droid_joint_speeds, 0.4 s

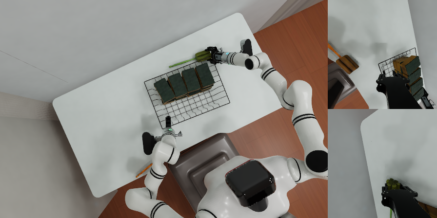R joints 49 95 -126 -26 90 34 84, 557 -257 31, 53 21 -82, -85 16 -50, 48. L joints -34 -103 112 109 -38 -94 -120, 343 107 123, 30 -20 -93, 85 -39 35, 33. Camera 329 139 1225, 7 -4 -100, -49 -87 0

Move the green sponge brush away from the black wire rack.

[0.00, -0.01, -0.02, -0.02, -0.02, 0.00, 0.04, 0.52, 0.19, 0.08, -0.09, 0.28, -0.07, -0.31, -0.26, 0.45]
